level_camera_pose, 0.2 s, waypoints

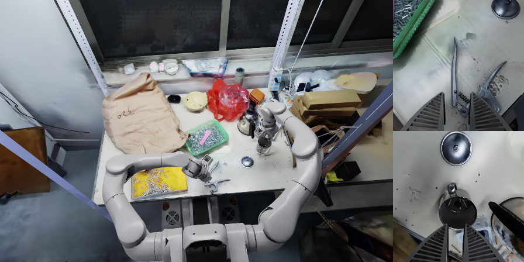R 388 1230 780, 18 97 15, -64 0 77, 25. L 21 1311 571, 20 94 27, 80 0 -60, 42. Camera 1378, -2 83 56, 100 3 0
R597808445518597515436500577025 L505828393520594527580500440042

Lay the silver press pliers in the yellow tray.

R597808445518597515436500577024 L507830396520594528581500441029
